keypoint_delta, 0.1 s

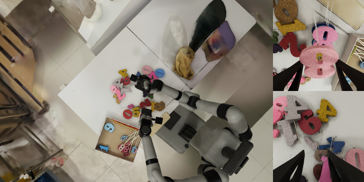R 11 1300 143, -49 85 19, 38 2 92, 47. L 61 1257 -96, -2 100 0, -21 -1 -98, 64. Camera 1366, 0 100 6, 100 0 0

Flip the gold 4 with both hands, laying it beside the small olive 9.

R501500501499500495502500503 L504502495508500540495500460
